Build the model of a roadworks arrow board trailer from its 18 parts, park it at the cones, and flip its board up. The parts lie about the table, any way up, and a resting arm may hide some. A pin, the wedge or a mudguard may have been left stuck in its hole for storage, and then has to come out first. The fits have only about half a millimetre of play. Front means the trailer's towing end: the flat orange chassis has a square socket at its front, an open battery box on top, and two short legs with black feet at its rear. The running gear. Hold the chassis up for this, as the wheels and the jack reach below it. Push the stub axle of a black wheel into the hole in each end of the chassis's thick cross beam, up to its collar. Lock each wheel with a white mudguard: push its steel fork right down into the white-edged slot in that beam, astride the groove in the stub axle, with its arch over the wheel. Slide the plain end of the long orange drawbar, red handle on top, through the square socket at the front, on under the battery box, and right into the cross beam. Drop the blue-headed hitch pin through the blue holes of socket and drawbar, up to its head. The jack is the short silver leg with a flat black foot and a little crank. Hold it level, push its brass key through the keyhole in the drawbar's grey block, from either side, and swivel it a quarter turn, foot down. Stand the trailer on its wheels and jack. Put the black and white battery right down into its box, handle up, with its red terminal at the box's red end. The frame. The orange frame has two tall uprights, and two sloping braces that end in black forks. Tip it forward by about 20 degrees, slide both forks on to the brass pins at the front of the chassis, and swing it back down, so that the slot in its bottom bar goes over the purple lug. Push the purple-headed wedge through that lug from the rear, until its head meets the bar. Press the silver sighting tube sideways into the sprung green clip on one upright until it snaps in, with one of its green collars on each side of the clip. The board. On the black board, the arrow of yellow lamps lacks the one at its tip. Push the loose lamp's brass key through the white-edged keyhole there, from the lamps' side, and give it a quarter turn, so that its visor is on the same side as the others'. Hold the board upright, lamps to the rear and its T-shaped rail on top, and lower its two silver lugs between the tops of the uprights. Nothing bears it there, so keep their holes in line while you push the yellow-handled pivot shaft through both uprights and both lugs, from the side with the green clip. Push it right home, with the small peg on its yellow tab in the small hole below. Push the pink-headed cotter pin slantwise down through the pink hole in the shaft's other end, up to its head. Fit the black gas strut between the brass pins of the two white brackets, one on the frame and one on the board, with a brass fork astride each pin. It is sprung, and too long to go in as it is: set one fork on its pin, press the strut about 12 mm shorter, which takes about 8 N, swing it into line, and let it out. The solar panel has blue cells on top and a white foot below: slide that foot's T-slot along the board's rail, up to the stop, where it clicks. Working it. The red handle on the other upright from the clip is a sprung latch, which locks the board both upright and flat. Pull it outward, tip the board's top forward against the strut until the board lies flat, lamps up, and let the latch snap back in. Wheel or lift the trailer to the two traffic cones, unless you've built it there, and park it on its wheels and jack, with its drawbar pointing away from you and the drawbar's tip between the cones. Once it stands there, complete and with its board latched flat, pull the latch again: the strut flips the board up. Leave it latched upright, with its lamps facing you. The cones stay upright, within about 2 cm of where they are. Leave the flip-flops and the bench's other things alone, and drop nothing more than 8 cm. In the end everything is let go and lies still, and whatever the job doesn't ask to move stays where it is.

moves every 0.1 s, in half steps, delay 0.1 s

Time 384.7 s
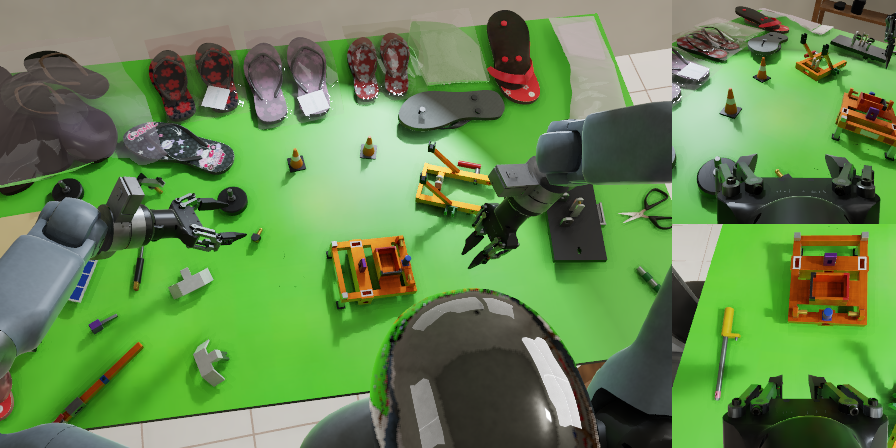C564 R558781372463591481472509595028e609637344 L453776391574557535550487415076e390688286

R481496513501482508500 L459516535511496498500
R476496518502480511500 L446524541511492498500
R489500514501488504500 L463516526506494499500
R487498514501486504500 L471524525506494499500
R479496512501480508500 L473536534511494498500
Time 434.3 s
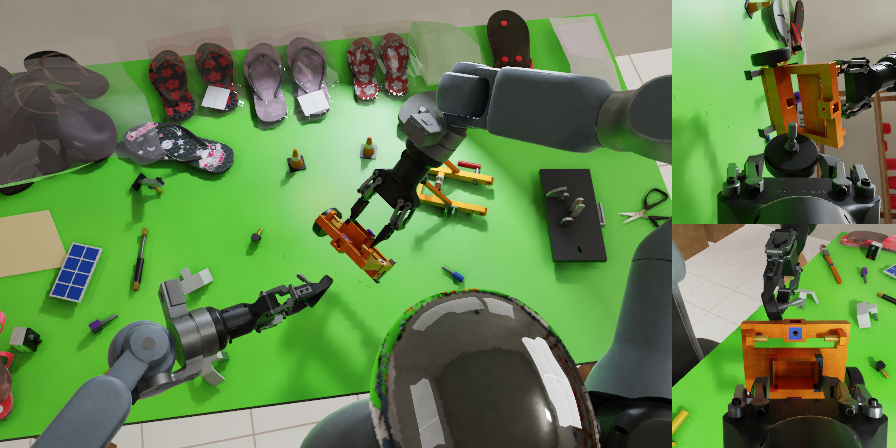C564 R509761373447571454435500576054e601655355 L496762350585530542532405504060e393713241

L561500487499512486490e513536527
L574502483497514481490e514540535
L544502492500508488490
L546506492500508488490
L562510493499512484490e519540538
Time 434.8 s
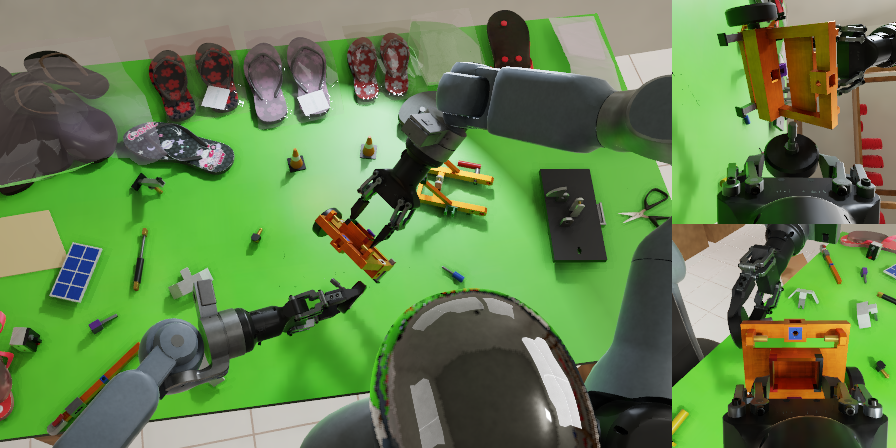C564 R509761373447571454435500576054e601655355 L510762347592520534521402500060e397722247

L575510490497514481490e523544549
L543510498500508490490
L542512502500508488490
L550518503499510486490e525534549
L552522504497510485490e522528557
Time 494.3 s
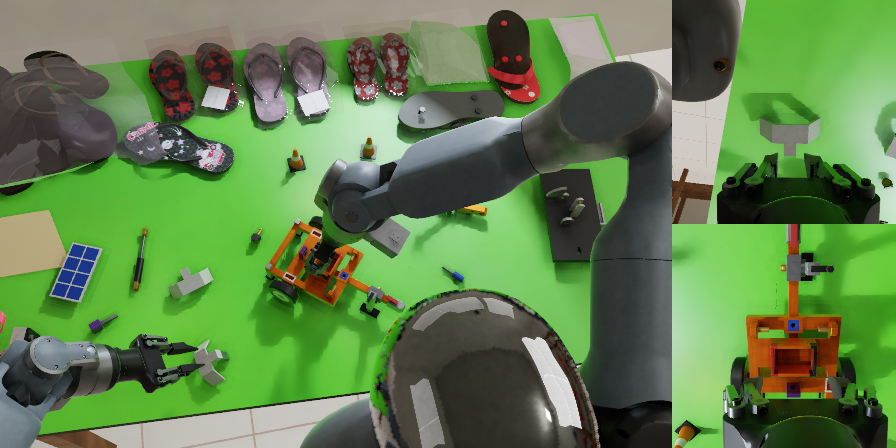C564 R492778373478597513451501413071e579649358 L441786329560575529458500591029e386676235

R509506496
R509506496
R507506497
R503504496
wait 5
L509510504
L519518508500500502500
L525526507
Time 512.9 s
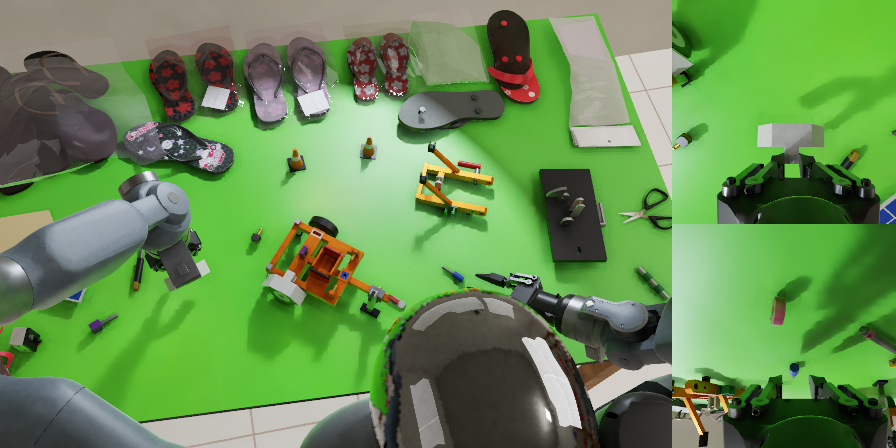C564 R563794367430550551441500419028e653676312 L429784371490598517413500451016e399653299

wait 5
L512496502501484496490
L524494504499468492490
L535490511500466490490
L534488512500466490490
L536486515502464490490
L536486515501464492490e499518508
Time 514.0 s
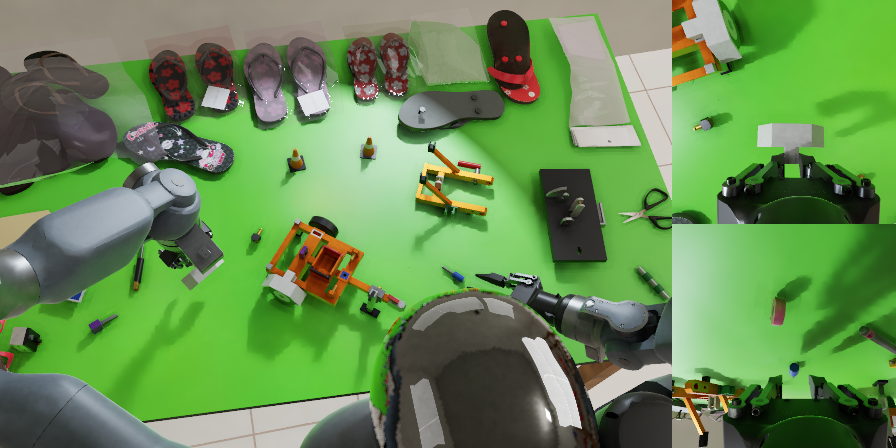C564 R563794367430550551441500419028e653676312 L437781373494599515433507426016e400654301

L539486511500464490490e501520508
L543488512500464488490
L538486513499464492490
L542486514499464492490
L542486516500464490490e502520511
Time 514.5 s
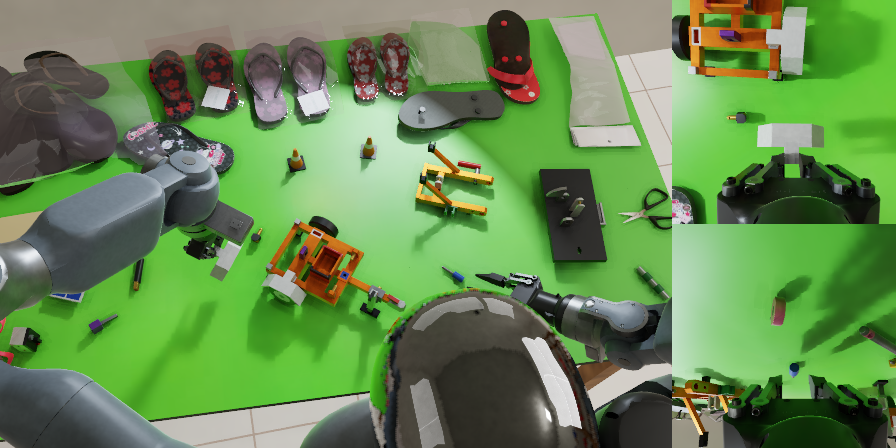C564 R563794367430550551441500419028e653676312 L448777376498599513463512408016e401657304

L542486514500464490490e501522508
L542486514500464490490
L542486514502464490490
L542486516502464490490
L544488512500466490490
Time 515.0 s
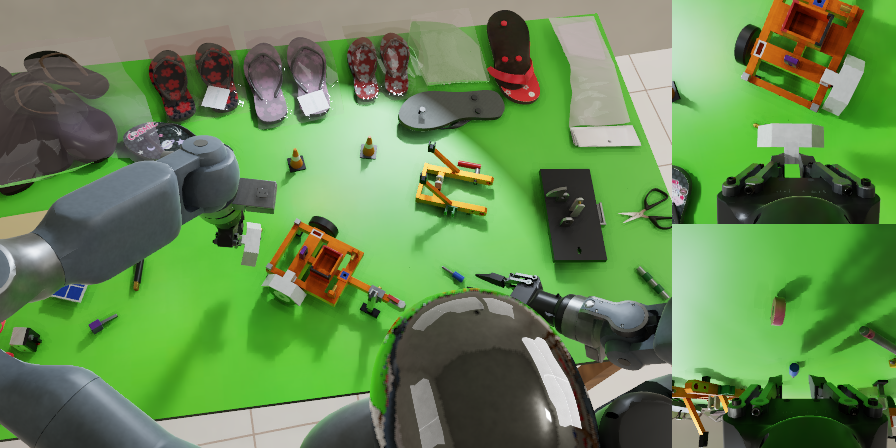C564 R563794367430550551441500419028e653676312 L458773379503599514498514401016e404658307

L546488515500466490490
L544488514500464490490e560408538
L531484518503464494490e571396536
L523484520503464496490
L530490514499464494490
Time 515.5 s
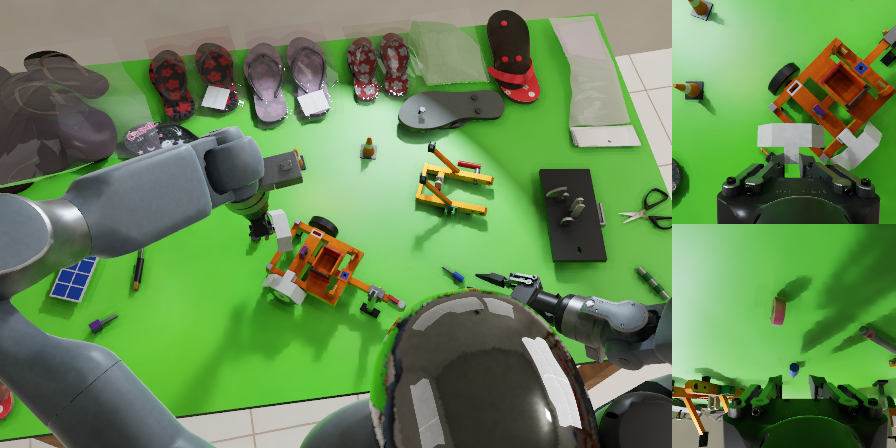C564 R563794367430550551441500419028e653676312 L471769382509598516533512406016e414646314

L534492514499464494490e553454522
L532492516501466494490e547462519
L532492516503466493490
L530496514501464492490
L539500509499464492490e530490516
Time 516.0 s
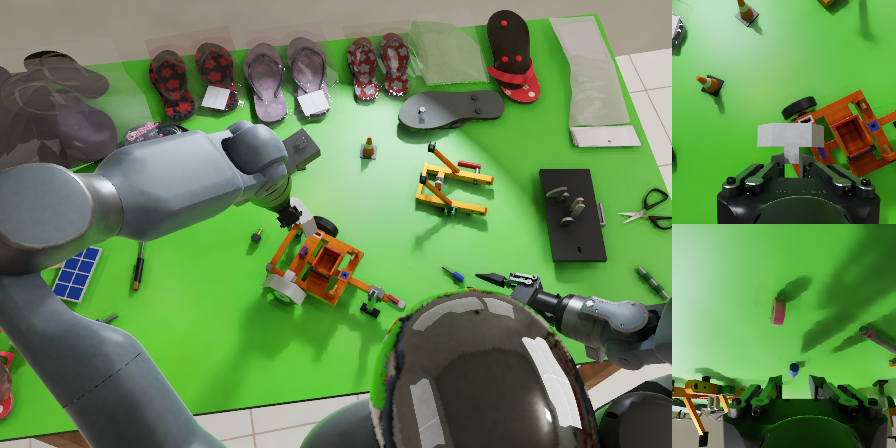C564 R563794367430550551441500419028e653676312 L481767386511598519563508423016e423639318

L537502511499466492490e537486519
L530502514501466492490
L524510515501464492490
L529516509499466492490e533496518
L518512503499480496490e538484513
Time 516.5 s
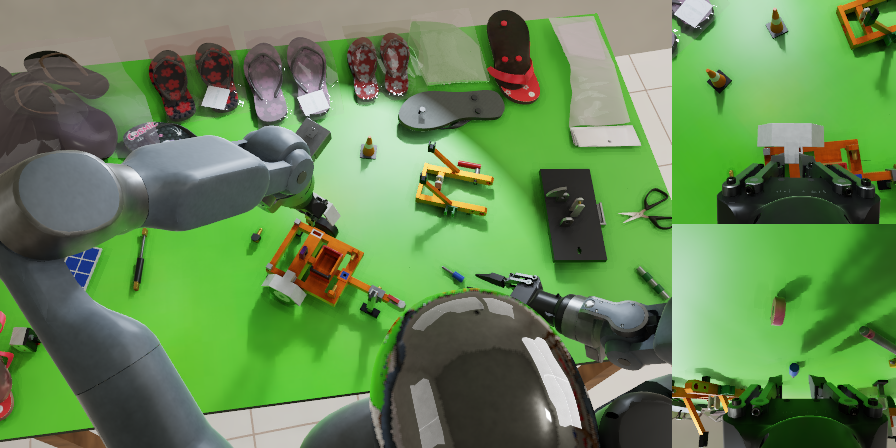C564 R563794367430550551441500419028e653676312 L491769388514596523586500449016e429639322

L499514504
L495520505
L498524500500498500490
L498520500e517498509
L496516499e519496508
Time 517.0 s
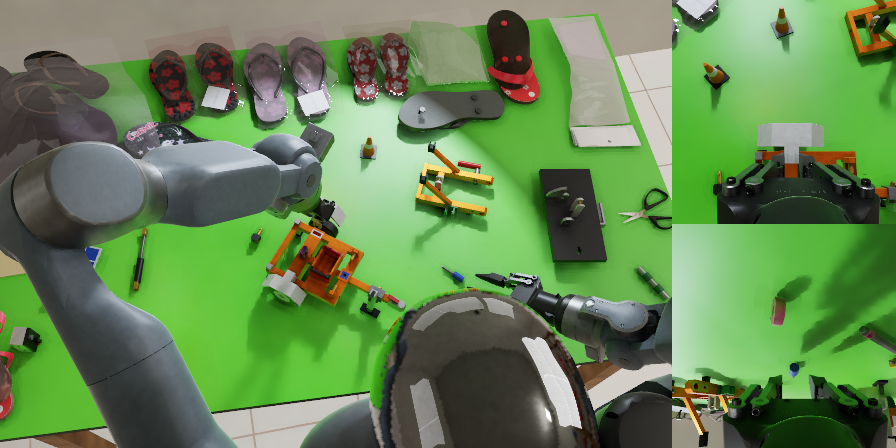C564 R563794367430550551441500419028e653676312 L491773389513596524587500451016e433638324

L496512501
L497512504
L498516500
L498514500500498500490
L498508502
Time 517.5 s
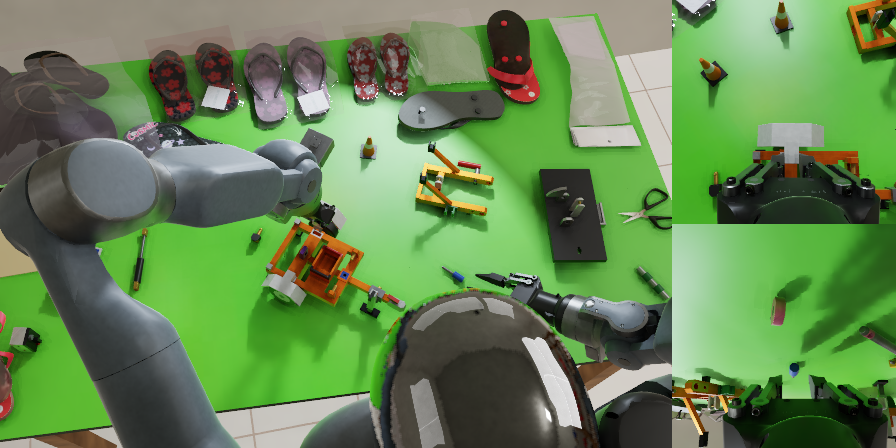C564 R563794367430550551441500419028e653676312 L491776389513596524587500451016e435639326

L496504501
L496504501
L496504501
L496504499
L496502499
L496502499
L496502499
L496502501
L496502501
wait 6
L500506498
L500510498
L500512498
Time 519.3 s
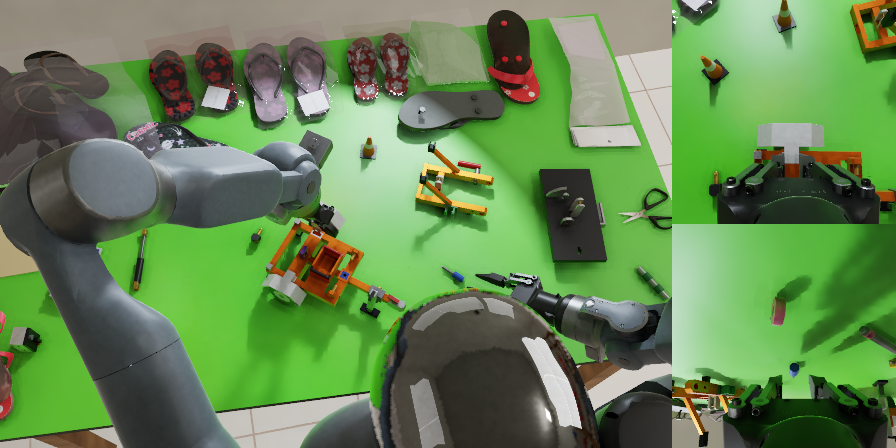C564 R563794367430550551441500419028e653676312 L491777389513596524588500452016e435640326

L500512500
L500508500
L500508500
L502508500
L502512500
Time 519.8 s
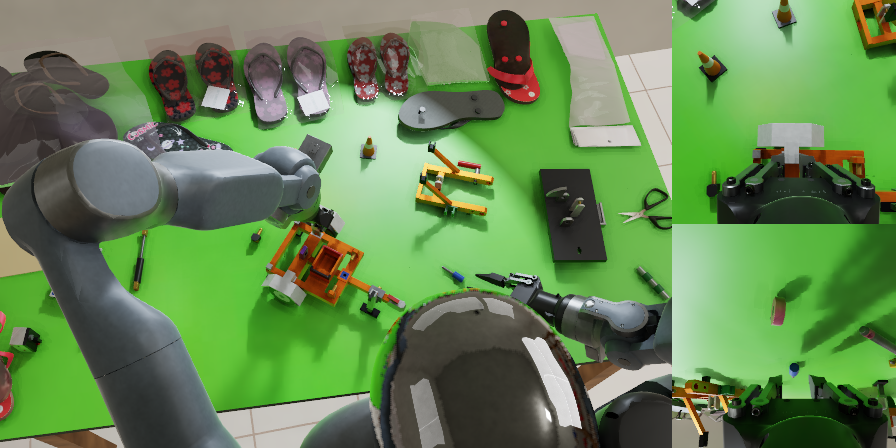C564 R563794367430550551441500419028e653676312 L491779389513596524588500452016e435641327

L502512500
L500506498
L500502500
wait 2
L502508498
L502516500
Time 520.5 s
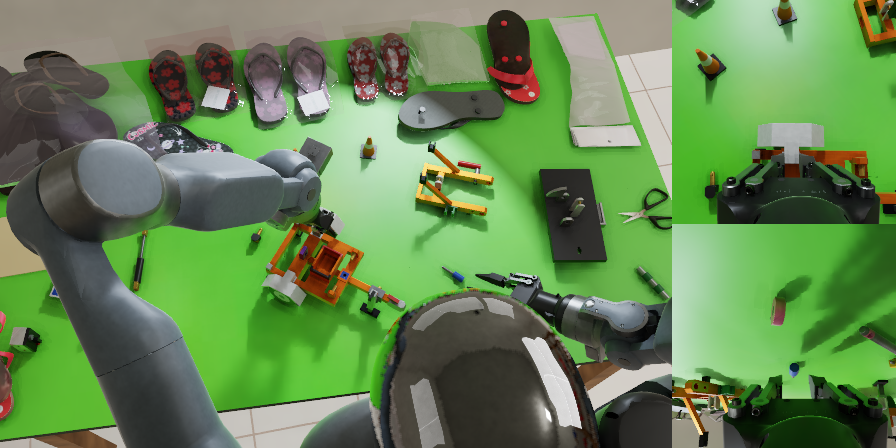C564 R563794367430550551441500419028e653676312 L491781389513596524588500452016e436643328

L500512500498500500490
L500510500
L500510500
L500514500
L502508500
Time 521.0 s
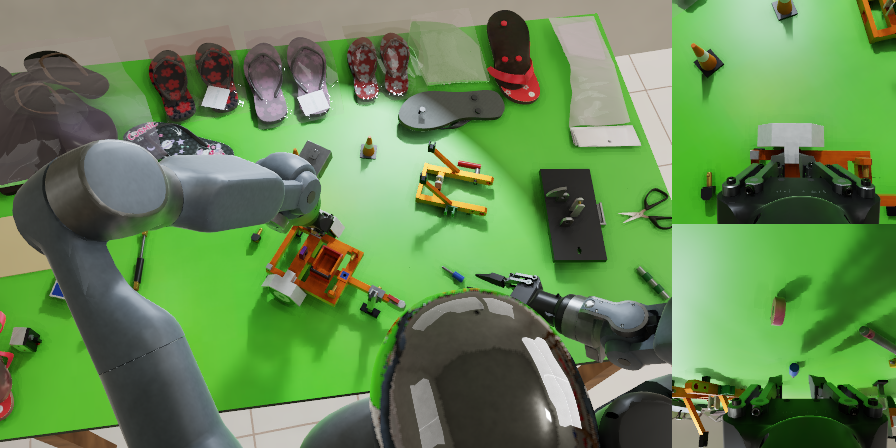C564 R563794367430550551441500419028e653676312 L491785389513596523588500452016e436645329

L502508500
L500510500
L500510500
L502506500
hold
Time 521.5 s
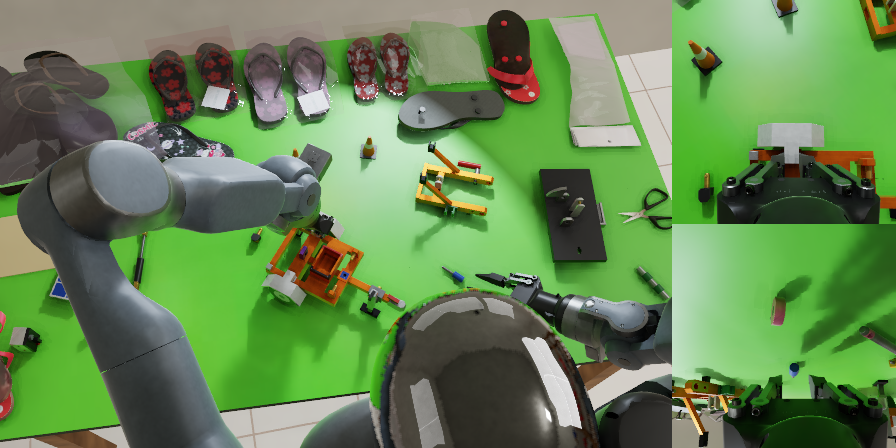C564 R563794367430550551441500419028e653676312 L491786389513596523588500452016e436646330

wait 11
L500504498500500502514
L500504498500500502507
L500502498500500500505
hold
hold
hold
hold
hold
hold
hold
R491508506 L500492500
R479514514 L498484498
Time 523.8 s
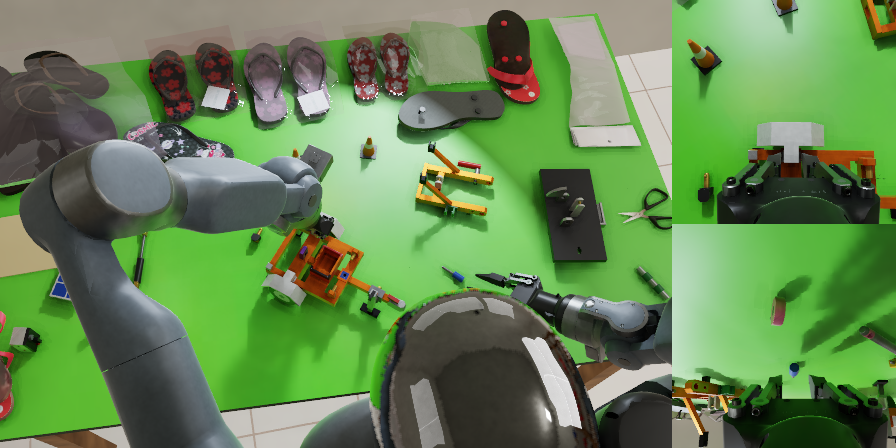C564 R562795368431550551441500420028e652676313 L491786389512596523588500452023e436645329

R470518519 L499470496
R470522521e477522538 L499462492
R477518514e485518524 L501474496
R486512508 L502490498
R495508503500500498472
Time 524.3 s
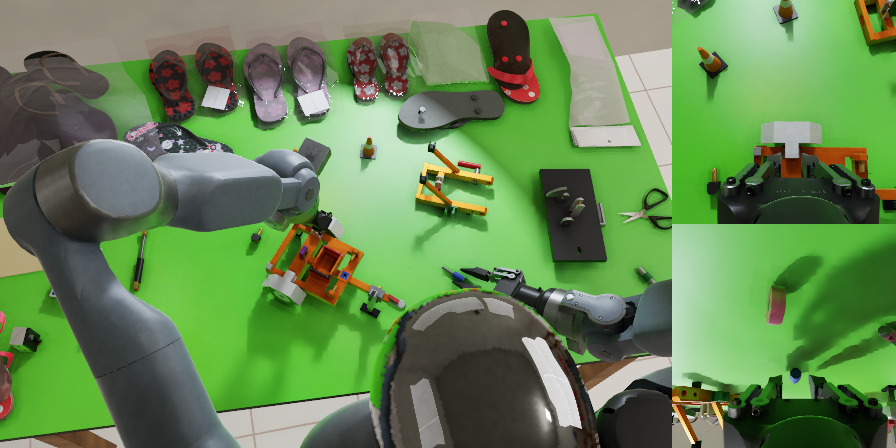C564 R556798372430550551441500419028e648680321 L490780388512596523588500452023e435641327

R498504502500500500472
R498502500500500500483
R498502500500500500489
R498502498500500500489
R496502497498500500489
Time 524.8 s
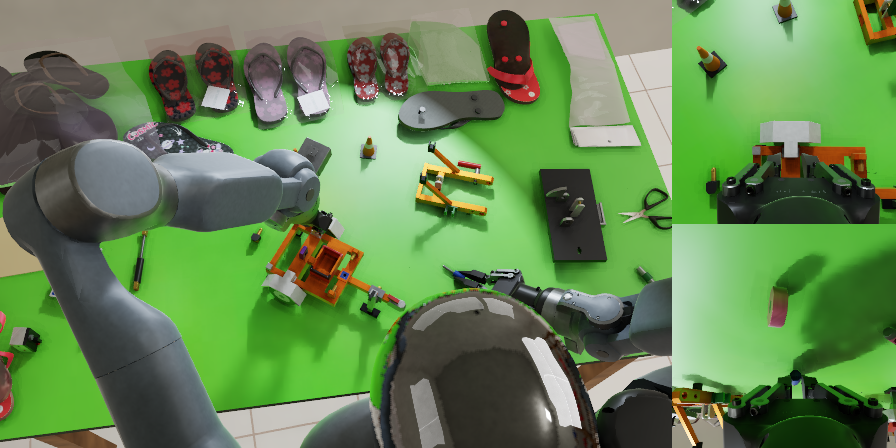C564 R556799372431550552440501420012e648680321 L490780388513596523588500452023e435641327

R496494497
R496486497
R498476498
R496474497
R496476499
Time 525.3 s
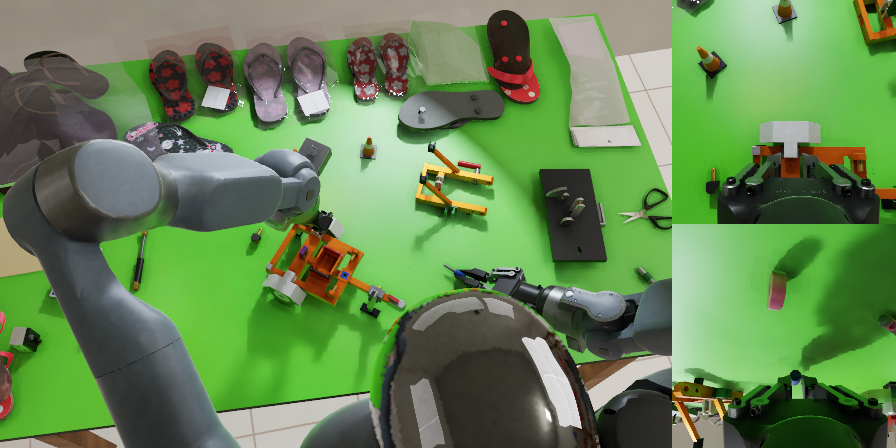C564 R556795372431551552440500420012e650678318 L490780388513596523588500452023e435641327

R496480499
R496484499
R496486497
R496486497
R496486497
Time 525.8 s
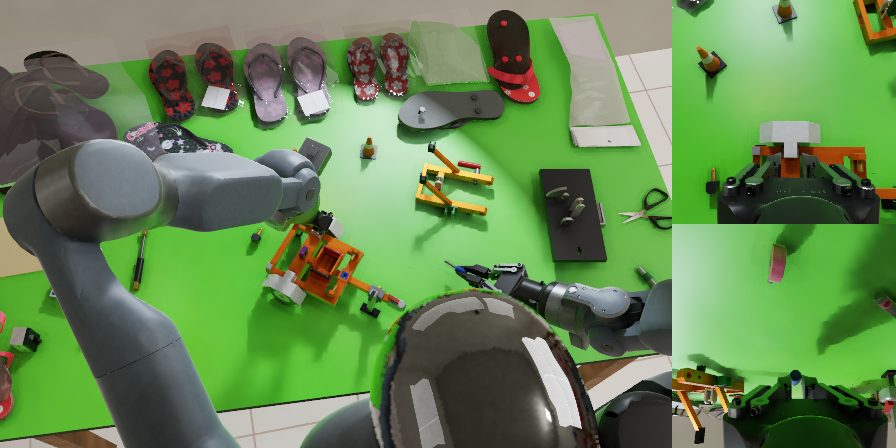C564 R556792372431551552440500420012e652676314 L490780388513596523588500452023e435641327

R496488497
R496492497
R496496499e504504491
hold
hold
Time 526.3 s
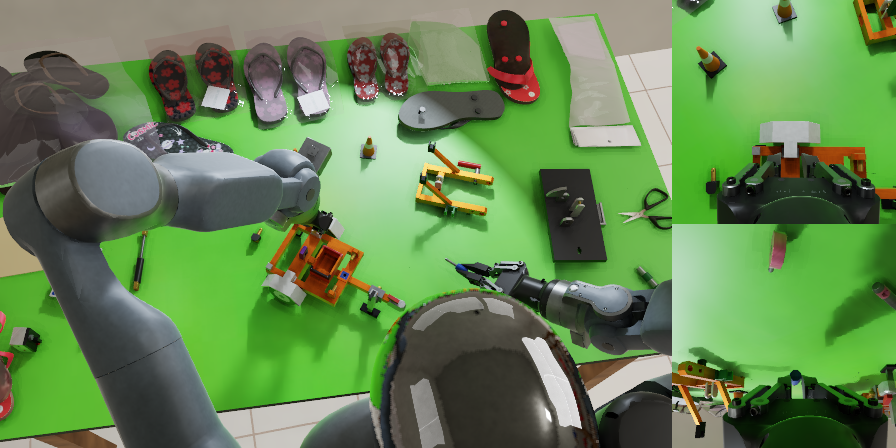C564 R556790373431551552440500420012e653676312 L490780388513596523588500452023e435641327

R499502496
R499500496
hold
hold
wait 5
R488496500488508498490 L493476497498504502525
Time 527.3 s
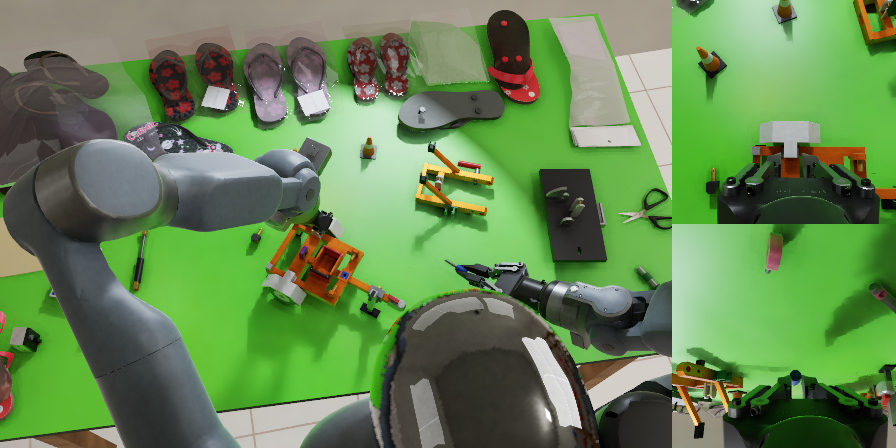C564 R556790372431551551440500420012e653676312 L490780388513596523588500452023e435640326

R478490500475518493490 L485450493497506504525
R465476500476516496490 L461452491499510508517
R465474500480514498490 L443474477494518511500
R474482499480514498490 L432488471492518513500
R470482498480512496490 L431490475494516513500e510462479
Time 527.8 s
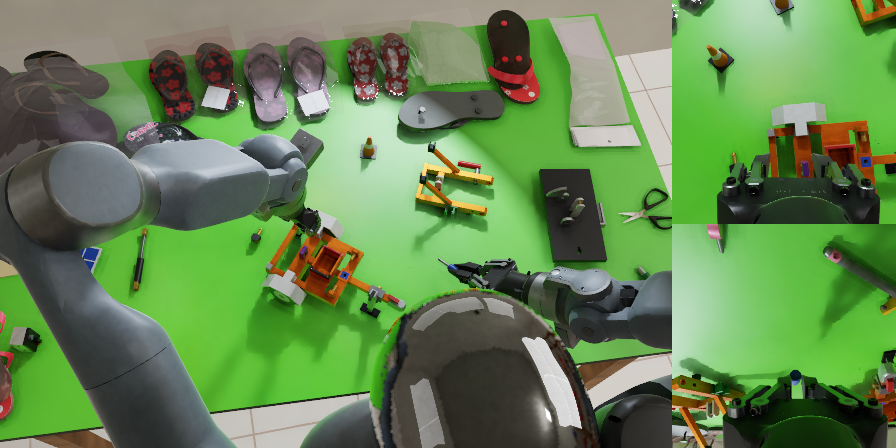C564 R551788371441565548429487431012e653674312 L480772383507598517581504441047e433633321

R469482500482512497490 L432492473494516511500e520458481
R467480500482512497490 L428494472494516513500
R480488498488506498490 L456498484497508507500
R478486500490506498490 L459500482495508505500
R478490498482512497490 L442500475494514509500e526470491
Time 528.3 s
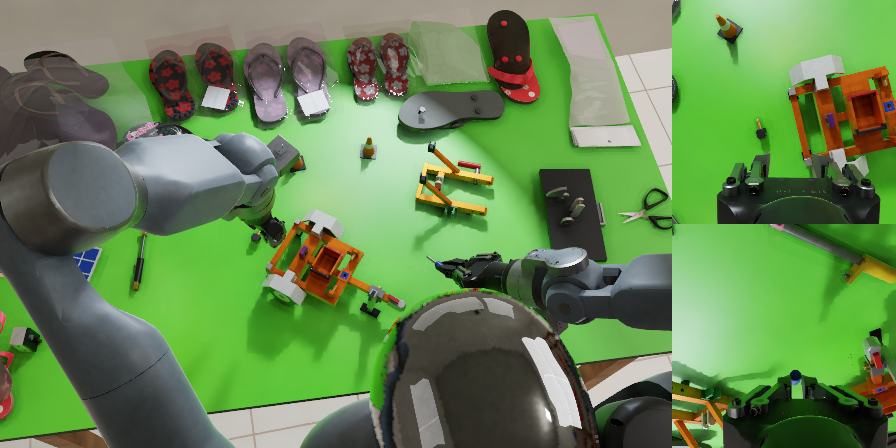C564 R547785371449574543421480442012e651672316 L467770377501599512572508431047e435627317

R465480500482512497490 L426500472494514511500e534464490
R480488500490506498490 L457498482497508507500
R480488498490506498490 L455502481497506507500
R480490498483512495490 L444502475494514509500
R467480502480512496490 L428502470494514511500e510486492
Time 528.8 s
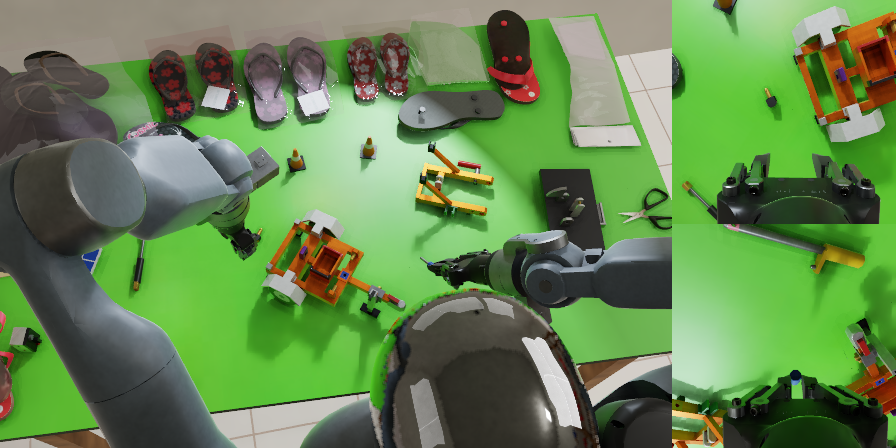C564 R541782370455582536415474454012e646669323 L452770372494599508563510423047e438622315

R479488502490506498490 L459502482497508506500e519486497
R483488505491508496490 L459502480495508507500
R482490501483512495490 L442504475494514509500
R470482507482512497490 L428504470494514511500
R484490507491508496490 L457504480497506506500
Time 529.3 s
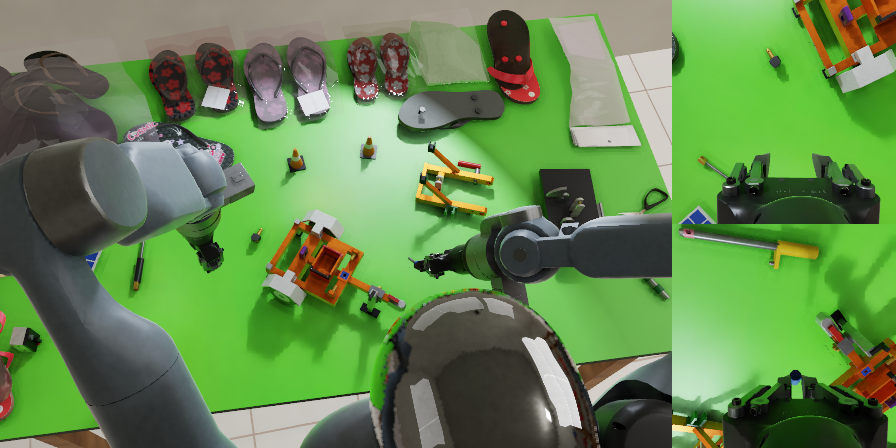C564 R535779369461588527410470467012e640667331 L438771366486599505552511416047e439620314

R482490507491508496490 L461504482497508506500
R480490500483512495490 L442506475494514509500
R472484507483512495490 L429506468492514511500
R484490509490508498490 L459504480495506505500
R484490507490508498490 L459504482497506506500e474506489
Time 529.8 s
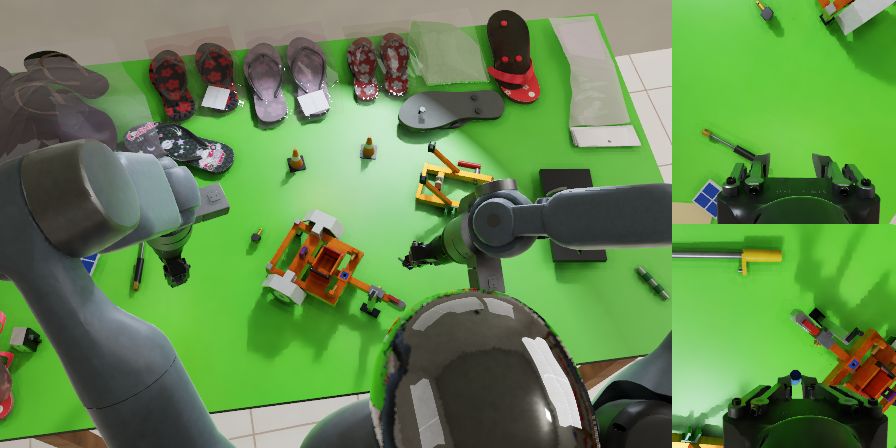C564 R530776369466592520407470478012e633664338 L426772361480598502544511411047e438620313

R480490500483514495490 L444506475496512509500e466508488
R470484507483514495490 L435510468494514509500
R484490509490508498490 L461506479495508505500
R486492508491508496490 L457506480495506505500
R480492500483512495490 L443508477494512509500e471510491
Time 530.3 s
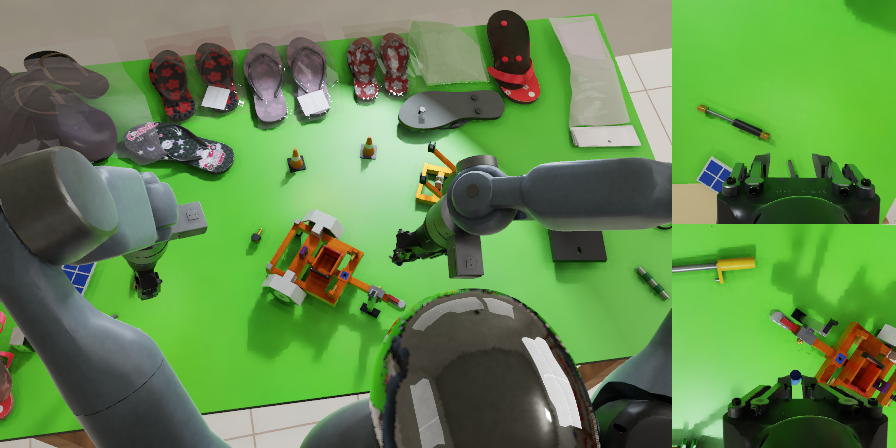C564 R526774368470595509405471493012e626662343 L414773356474597502533511406047e433621311

R468486506482514497490 L429512468492514511500e464514487
R484492509490508498490 L461510479495508505500
R484494507489508496490 L459510478497506506500
R480492500481514494490 L442510475494512509500
R470488507483514495490 L429514464492514511500e464516487
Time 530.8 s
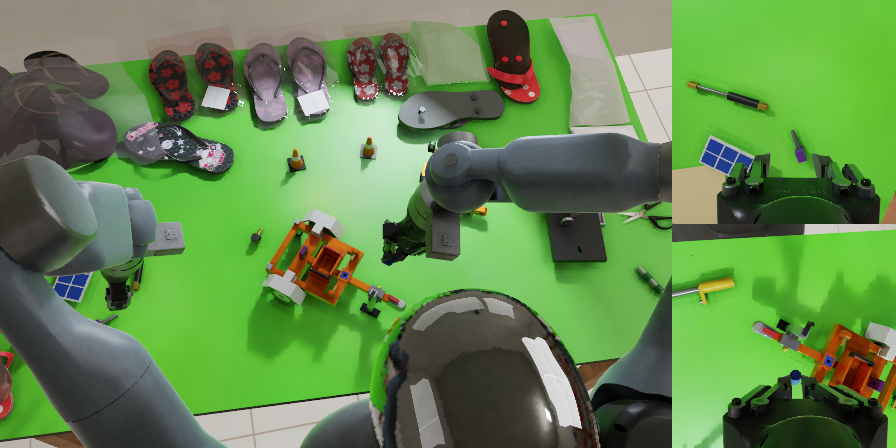C564 R520771367474596497404474507012e619661348 L399775350466594501522509403047e429623309

R485496505491508496490 L459510480495508505500e461516482
R485498503488508498490 L463512481497506504500
R480496498480514496490 L444512482496514509500
R473494503481514494490 L429518466492514511500
R485498505491508496490 L459512480495508505500e459520480
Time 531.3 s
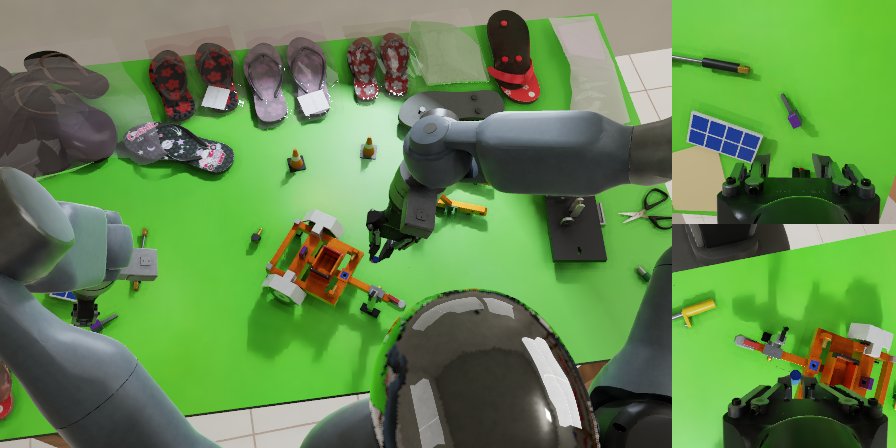C564 R514769367476596485404479520012e611661352 L386778345460591501509505401047e423626308

R485498505488510498490 L456512484497508507500e450522474
R480498498480514496490 L448518484497512507500
R473498503481514494490 L434522473492514511500
R485500503489508496490 L457514480495508507500e470522486
R481500503486510497490 L462524487497506506500e457532480
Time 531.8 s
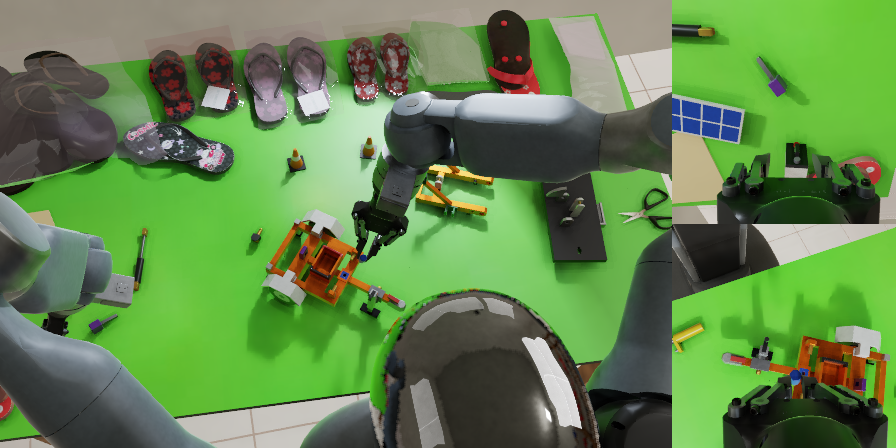C564 R510768367477594476406485530012e604663356 L373781340453588501499501400047e416631306

R476500498478516496490 L461536493497506504500
R477502502481514494490 L461534489497506504500
R477508504479516494490 L477516494e474522487
R471512501473520493490 L491506494e472514476
R483522503483514495490
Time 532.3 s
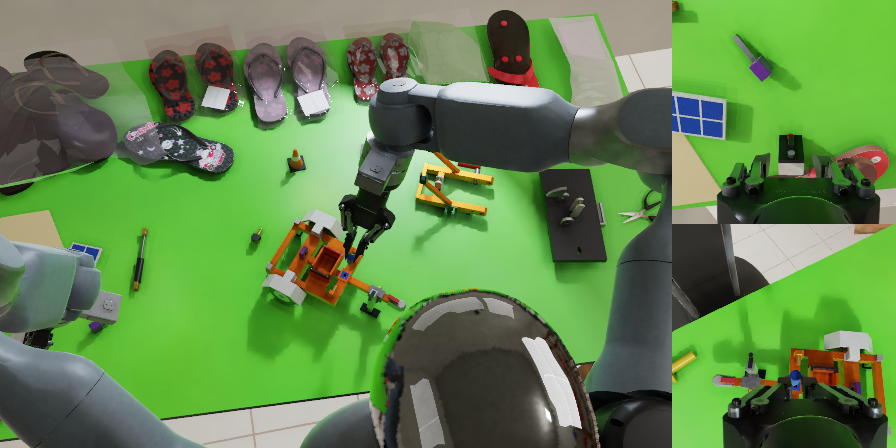C564 R504769366477588459411498545012e597666358 L367787339451587502495500400047e409637303

R493526507494506499490
R498524502e485502503 L496498499
R498520500e485498503 L496498499e481510480
R500514502 Le478512478
R498512502
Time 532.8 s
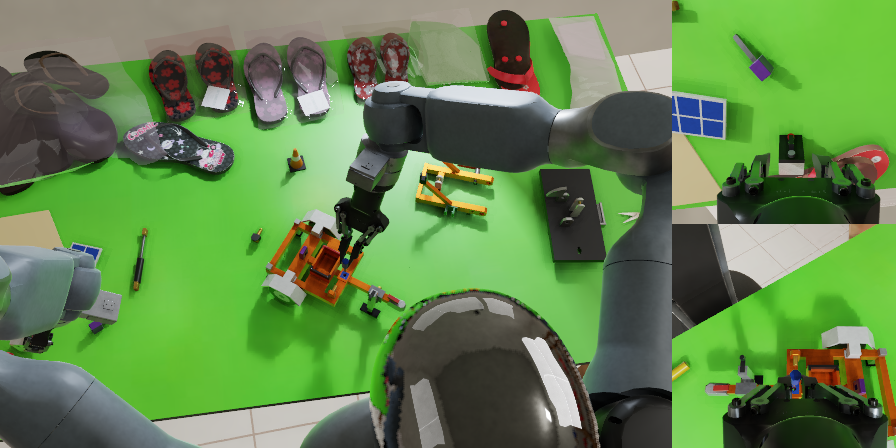C564 R503774367476587458412499548012e593670360 L367787339451587502495500400047e406638300

R498514498
R498516498498500500490
R498514500 Le484510485
R500510500 Le486510485
R500504500
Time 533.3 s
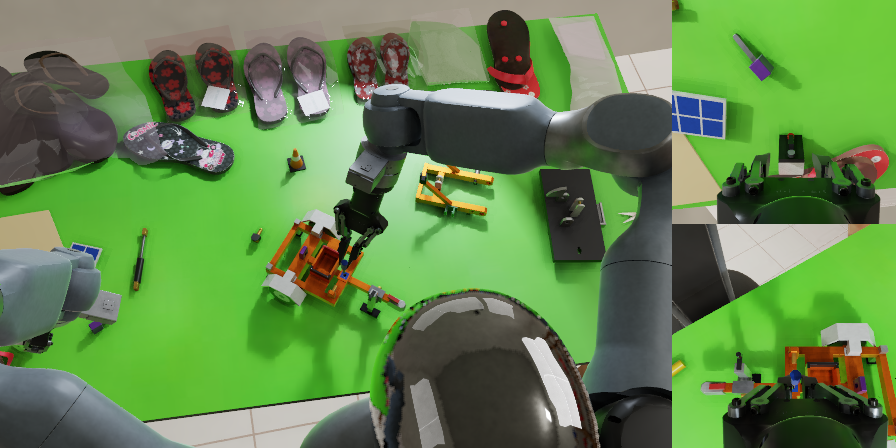C564 R503776367476587457412499548012e592671360 L367787339451587502495500400047e404639298

hold
hold
R500504498
R500502498
hold
hold
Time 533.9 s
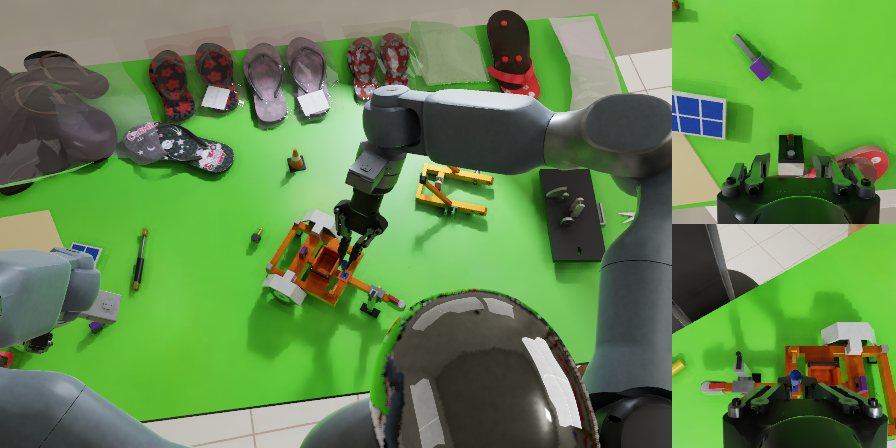C564 R503777367476587457412499548012e592671360 L367787339451587503495500400047e404640297

hold
R500506500
R502510500
R504512501
R502508500
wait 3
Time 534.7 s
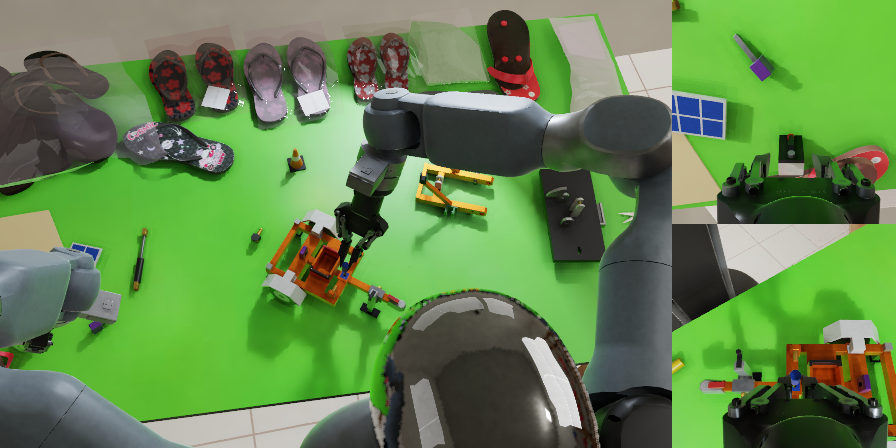C564 R503778367476587457412499548012e592672360 L367787339451587503495500400047e404640297

R500506500
R502510500
R502508500
R500508502
R500512500
R500510500
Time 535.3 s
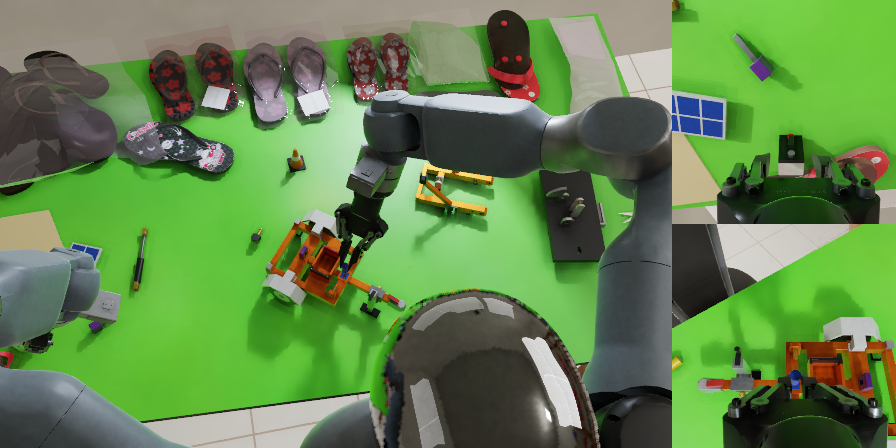C564 R503780367476587457412499548012e591673360 L367787339451587503495500400047e404640297

R500504500
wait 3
R500508500
R500514500
R500514500
R502520498
